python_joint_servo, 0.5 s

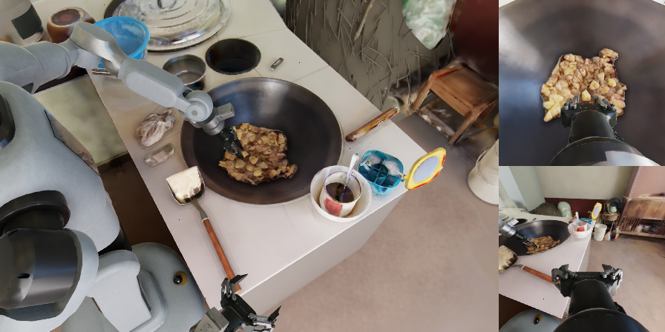R joints -120 74 72 134 20 -32 -38, 302 -347 115, 79 21 -57, 25 -97 0, 102. L joints 16 -43 57 -85 -85 34 -20, 545 161 -101, 42 -22 -88, -46 -89 0, 42. Camera 168 -494 936, 29 47 -83, 85 -53 0
right.servo_j([-2.094, 1.284, 1.250, 2.345, 0.342, -0.556, -0.662])
right.gripper.move(0.102)
left.servo_j([0.271, -0.757, 0.995, -1.482, -1.483, 0.596, -0.352])
left.gripper.move(0.042)

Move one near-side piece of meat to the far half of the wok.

left.servo_j([0.229, -0.773, 1.068, -1.462, -1.506, 0.561, -0.351])
left.gripper.move(0.030)
